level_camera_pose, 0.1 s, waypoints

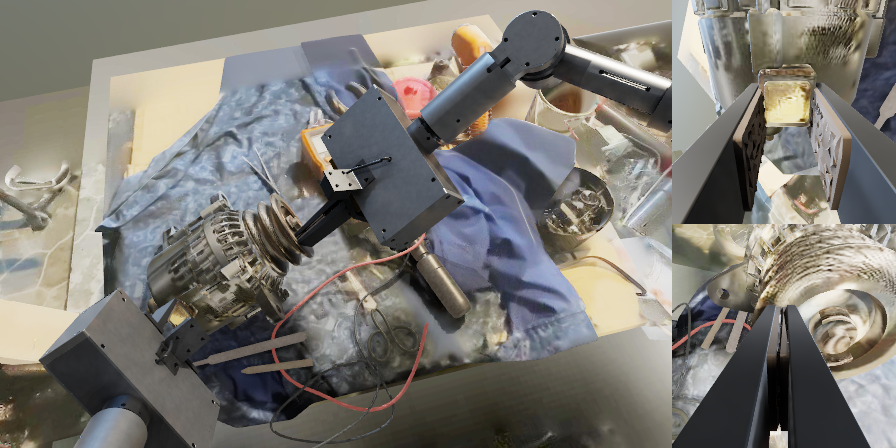R -28 514 272, -69 64 -32, -41 1 91, 0. L -174 535 178, -8 70 71, 55 62 -56, 20. Camera 647, 0 87 49, 100 0 0
R493628318431564468459501591000 L456634294492570571555562444020

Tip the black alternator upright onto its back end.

R492628319430564469459500591000 L456634294492570571554562443000
